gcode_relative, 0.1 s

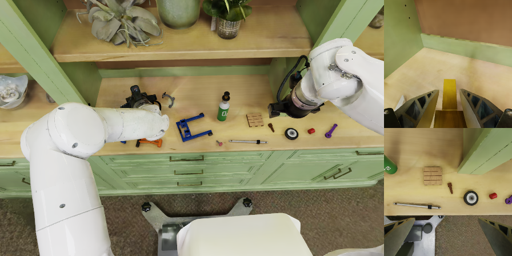R 451 -280 224, 28 -13 -95, 0 -99 13, 87. L 672 276 84, 78 38 -49, 41 -91 -5, 27. Camera 85 53 809, 50 -2 -87, -5 -100 0

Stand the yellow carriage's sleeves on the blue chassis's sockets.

T2 G91 G1 X0.9 Y0.7 Z-0.9 A0.0 B0.0 C0.0 S26.6
